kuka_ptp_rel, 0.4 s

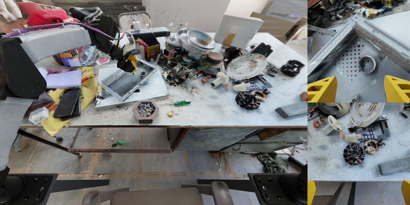R joints -13 77 99 -82 -7 -12, 280 -478 312, 51 0 -86, 1 -100 0, 93. L joints -24 149 137 -46 35 53, 515 92 87, 17 -70 -70, -99 -9 -14, 50. Camera 23 -3 440, 58 0 -82, 0 -100 0

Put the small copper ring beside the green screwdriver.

L: PTP_REL {A1 -0.46, A2 0.71, A3 -1.41, A4 2.76, A5 -0.26, A6 -0.81}
L: GRIP(51.2)
